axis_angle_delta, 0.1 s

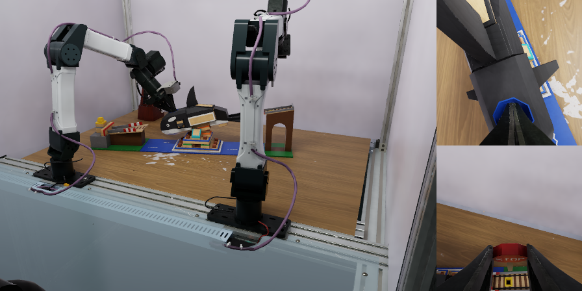R 469 -211 345, 87 26 -43, 30 -95 3, 31. L 362 119 140, 19 -61 -77, -97 -1 -24, 0. Camera -722 -550 503, 85 38 -37, 41 -91 0

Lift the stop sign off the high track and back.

right position: -0.6 -0.2 -1.2; rotation: -0.25 0.97 0.00 3.7; gripper: 1.9
left position: -0.2 0.1 -0.5; rotation: 0.89 0.38 -0.24 0.4
